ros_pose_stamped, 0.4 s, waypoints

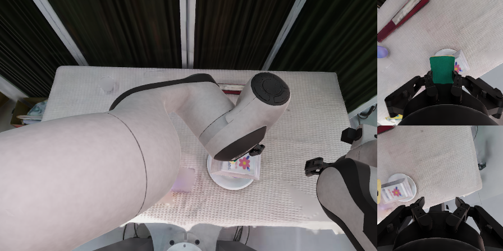R 299 -391 191, 0 0 -100, -35 -94 0, 85. L 398 -160 158, 0 0 -100, -59 -81 0, 49. Camera 193 -32 831, 36 2 -93, 3 -100 -1
right_pose: {position: {x: 0.2988, y: -0.3911, z: 0.1906}, orientation: {x: 0.984, y: -0.176, z: -0.002, w: 0.000}}
right_gripper: {position: 0.0849}
left_pose: {position: {x: 0.3983, y: -0.1604, z: 0.1583}, orientation: {x: -0.950, y: 0.311, z: 0.001, w: 0.002}}
left_gripper: {position: 0.0490}

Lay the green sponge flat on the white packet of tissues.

right_pose: {position: {x: 0.2989, y: -0.3911, z: 0.1906}, orientation: {x: 0.984, y: -0.176, z: -0.002, w: 0.001}}
right_gripper: {position: 0.0848}
left_pose: {position: {x: 0.3748, y: -0.1717, z: 0.1614}, orientation: {x: -0.951, y: 0.308, z: 0.003, w: 0.001}}
left_gripper: {position: 0.0091}
